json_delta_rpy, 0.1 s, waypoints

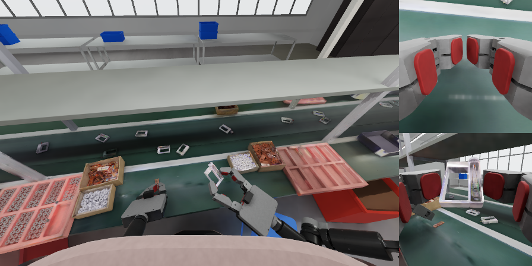R 347 -69 256, 60 78 16, 80 -60 -2, 33. L 371 223 74, 71 8 -70, 17 -98 6, 16. Base. Camera 80 2 813, 68 -1 -73, 0 -100 1

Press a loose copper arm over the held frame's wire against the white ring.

{"right": {"position": {"x": 0.4, "y": -0.2, "z": 0.1}, "rotation": {"roll": 0.0, "pitch": 0.5, "yaw": -0.3}, "grip": 0.22}, "left": {"position": {"x": -1.1, "y": 4.0, "z": -12.2}, "rotation": {"roll": 1.5, "pitch": 0.5, "yaw": 0.7}, "grip": 0.16}, "base": {"forward": 0.0, "left": 0.2, "turn_left": 0.0}}
